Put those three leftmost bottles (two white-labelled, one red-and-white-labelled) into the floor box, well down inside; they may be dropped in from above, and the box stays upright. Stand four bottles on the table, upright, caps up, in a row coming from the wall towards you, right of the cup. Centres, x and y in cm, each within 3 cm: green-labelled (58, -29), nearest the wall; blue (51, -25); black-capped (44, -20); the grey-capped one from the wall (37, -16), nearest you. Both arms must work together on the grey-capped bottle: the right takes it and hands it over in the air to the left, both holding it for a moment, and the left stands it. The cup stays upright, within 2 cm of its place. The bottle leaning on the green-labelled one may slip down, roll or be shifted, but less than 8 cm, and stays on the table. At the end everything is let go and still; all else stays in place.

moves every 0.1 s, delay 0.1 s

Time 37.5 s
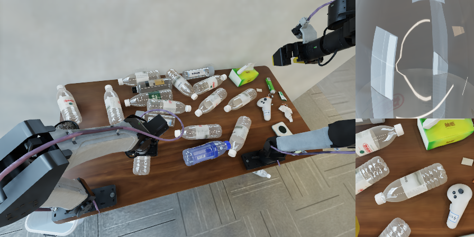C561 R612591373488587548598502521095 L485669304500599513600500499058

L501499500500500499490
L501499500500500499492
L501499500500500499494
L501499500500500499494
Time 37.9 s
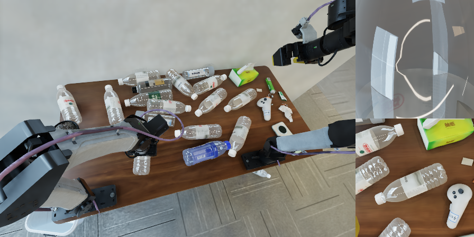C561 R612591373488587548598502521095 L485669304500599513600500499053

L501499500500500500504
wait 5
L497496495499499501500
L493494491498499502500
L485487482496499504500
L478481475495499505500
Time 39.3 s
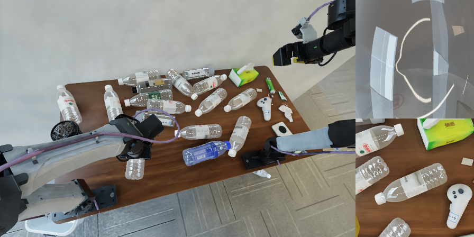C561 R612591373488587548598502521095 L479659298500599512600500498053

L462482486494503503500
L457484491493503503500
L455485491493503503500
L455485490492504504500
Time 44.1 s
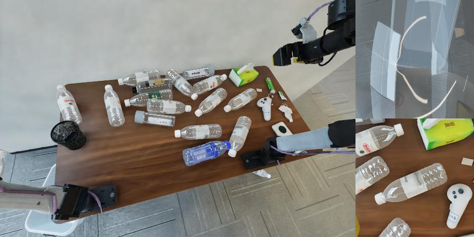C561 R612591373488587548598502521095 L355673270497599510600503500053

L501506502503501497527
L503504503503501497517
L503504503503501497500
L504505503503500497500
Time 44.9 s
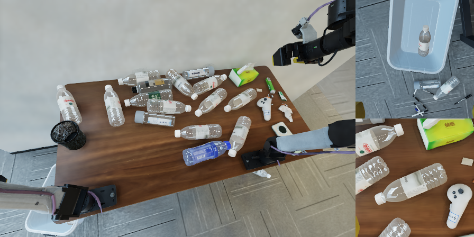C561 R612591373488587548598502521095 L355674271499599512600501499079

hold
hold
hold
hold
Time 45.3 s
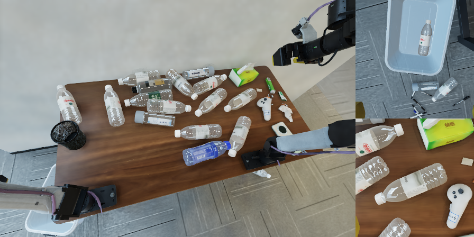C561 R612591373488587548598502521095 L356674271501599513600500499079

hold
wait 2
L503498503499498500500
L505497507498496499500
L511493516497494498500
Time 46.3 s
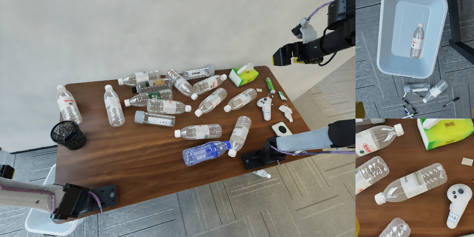C561 R612591373488587548598502521095 L360673280505599511600495503079

L521478531494488498500
L520478531494488498500
L518477532494488499500
L517476532495487499500
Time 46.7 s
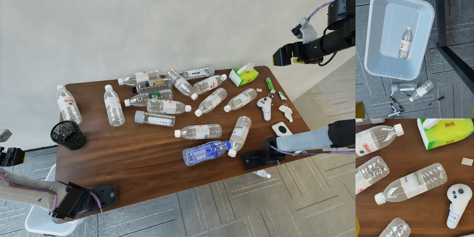C561 R612591373488587548598502521095 L367669291509599508599490510079

L517475532495487499500
L516475532495487499500
L517476533496487499500
L518479532496486499500
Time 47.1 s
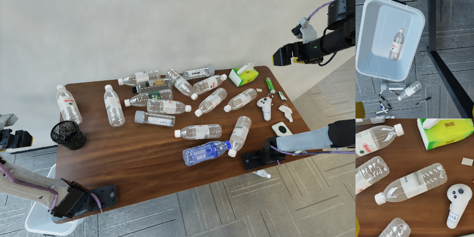C561 R612591373488587548598502521095 L371663303511599506598488518079

L519482531496486499500
L519483531496486499500
L519484532496486499500
L520486532497486500500
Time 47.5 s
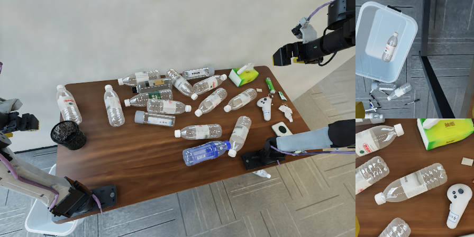C561 R612591373488587548598502521095 L376657315511599505596488527079

L521486532498486501500
L521487532499486503500
L520487533500486505500
L520489533501487506505
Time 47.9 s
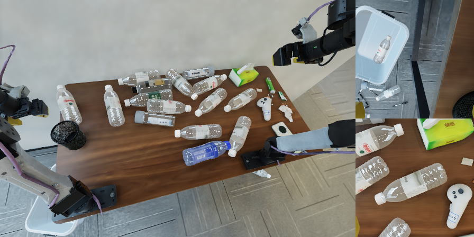C561 R612591373488587548598502521095 L383652326509599506593489535079

L519489533501487508505
L518490532502488509500
L515491531503489510500
L510493525503490509500
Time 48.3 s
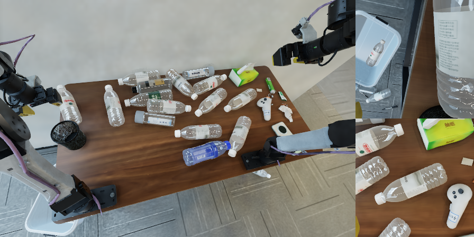C561 R612591373488587548598502521095 L392650337506600508590491542084

L507493521503491508500
L504494518503493508500
L504495516503494508500
L504496515502495507500
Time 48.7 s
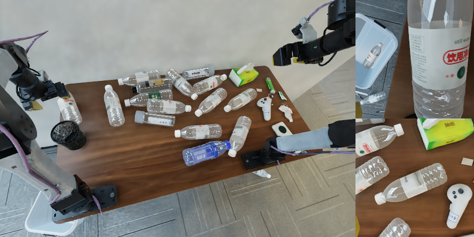C561 R612591373488587548598502521095 L396649342502600509588494547084

L502496513502496507500
L500496511502496506500
L499497511502497506500
L500497511502497506500
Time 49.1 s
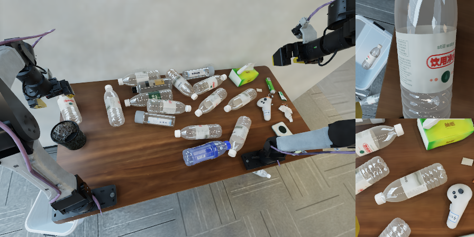C561 R612591373488587548598502521094 L399648344500600509587495548084

L501498512502497506500
L500498511502497506500
L498498509502497506500
L496498508502498505500
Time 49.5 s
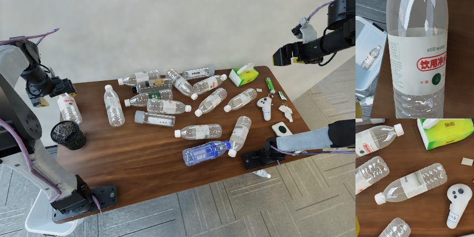C561 R612591373488587548598502521094 L401648346499600510587496549084

L495498507502498505500
L495498506502498505500
L495498506501498505500
L495498506501498505500
L496498505501499504500
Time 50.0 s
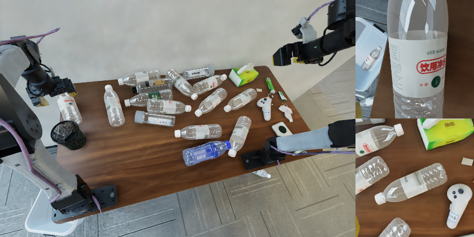C561 R612591373488587548598502521094 L400648347498599510587497550084

L497499503501499503500
L498499501
hold
hold
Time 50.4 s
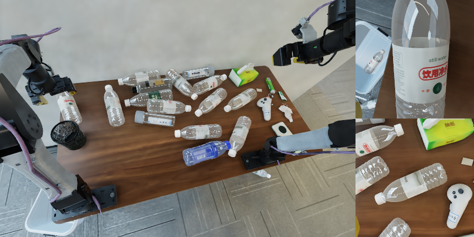C561 R612591373488587548598502521094 L399648348494599511586499551084

hold
hold
L499505505502501500500
L497510510504501501500
L496522513504501502500
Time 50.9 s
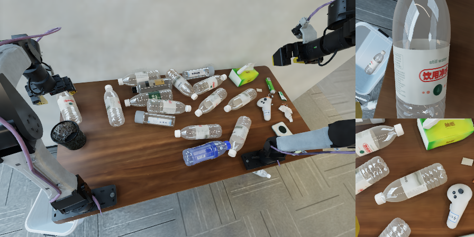C561 R612591373488587548598502521094 L398648349493599512586499551084

L497534513503501501500
L499532507
L500531503
L500526501499501499500
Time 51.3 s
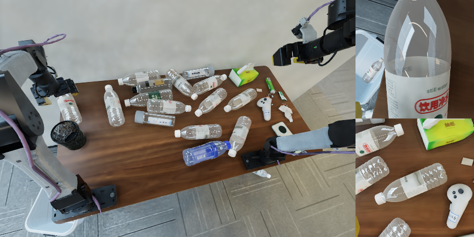C561 R612591373488587548598502521094 L398655352492599515586499551084

L501526500
L501523499
L502521496497501498500
L502518496497501498500
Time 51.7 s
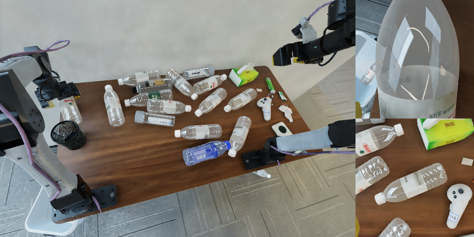C561 R612591373488587548598502521094 L397661352492599515586499551084

L502518495497501498500
L503518494497501498500
L503517493497501498500
L503514494
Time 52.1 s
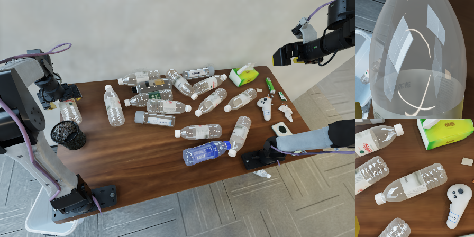C561 R612591373488587548598502521094 L397664352493599514586499551084

L503514494
L503516494497501499500
L503515494497501498500
L503513494497501498494
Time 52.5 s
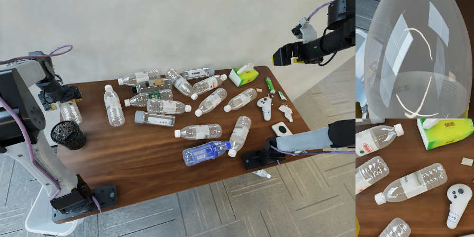C561 R612591373488587548598502521094 L397666352493599513586499551084

L503510494498501499494
L502508494498501499488
L503508494498501499490
L502506494498501499494
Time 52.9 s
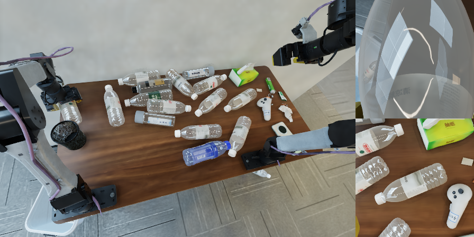C561 R612591373488587548598502521094 L398667352493599513586499551072

L502506495
L502504497
L501502498
L501502499499500499494
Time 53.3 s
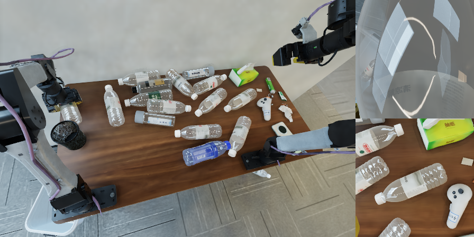C561 R612591373488587548598502521094 L398668351494599512586499551069

L501502499499500499494
L500501500500500499488
L500499500500500500488
L500499500500500500488
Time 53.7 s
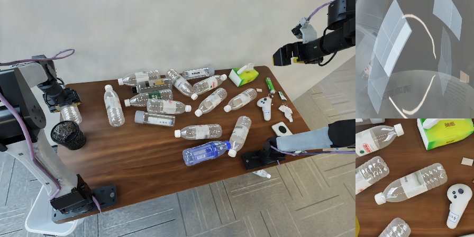C561 R612591373488587548598502521094 L398669351494599511586500551058

L500499500500500500489
L500499500500500500492
L500499500500500500494
L500499500500500500494
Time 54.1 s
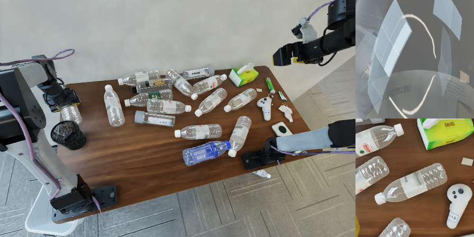C561 R612591373488587548598502521094 L398669351494599511586500551053

L500499500500500500504
hold
hold
hold
hold
L500499501
L500499501
L500499501
L500499501
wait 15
L499496497499501499500
L499493492497501498500
L495483488496502498500
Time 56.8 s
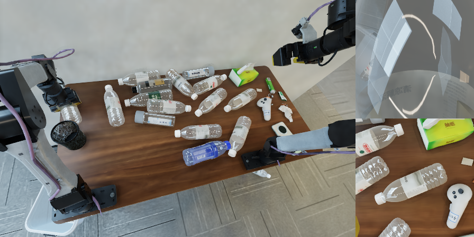C561 R612591373488587548598502521094 L398668351494599511586500550053

L491476485496502498500
L481470488498503498500
L472467492501503499500
L465473491503504500500
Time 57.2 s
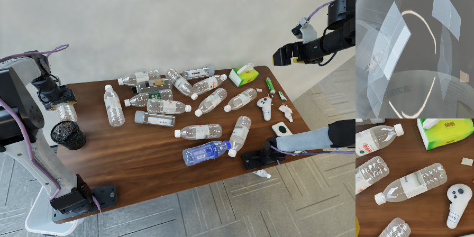C561 R612591373488587548598502521094 L395663349496600508587500549053

L463484488503505500500
L466495477501506499500
L468500472500506499500
L474504466499507499500
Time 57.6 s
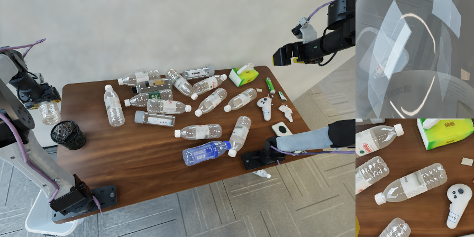C561 R612591373488587548598502521094 L383659345495599510588499547053

L481506461499507498500
L488507456499508498500
L490503456500509499500
L490500457501509500500
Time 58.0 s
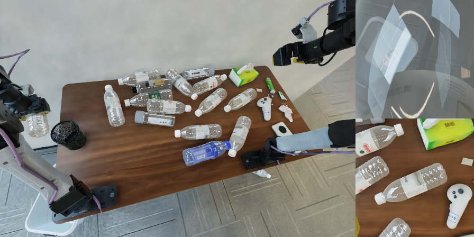C561 R612591373488587548598502521094 L376663332499600506590498544053

L489500458502510500500
L488502458502510500500
L487504458502510501500
L486505459502510501500
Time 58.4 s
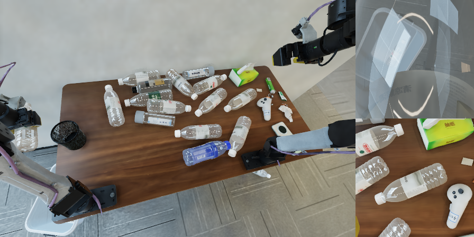C561 R612591373488587548598502521094 L372664319500600505592498538053

L485505460502510502500
L484505461503510502500
L485505461503510502500
L486506460504509503500
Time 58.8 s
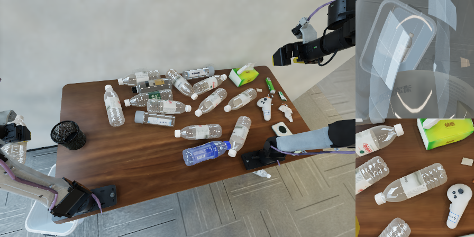C561 R612591373488587548598502521094 L367667305501600505594498533053

L487506460504509503500
L489506460504508503500
L488506461505507503500
L490506462505506503500
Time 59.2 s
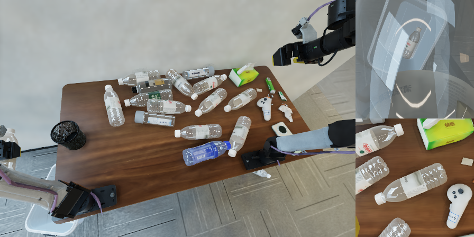C561 R612591373488587548598502521094 L362670291500600506596499529053

L492505466504505503500
L495504474504505502500
L497503480504504502500
L499503483504503501500
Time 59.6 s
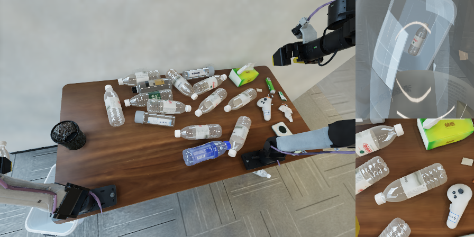C561 R612591373488587548598502521094 L358672280498600508596500527053

L501504484503502500500
L502504486503501500500
L503505489503501499500
L505506492503501499500
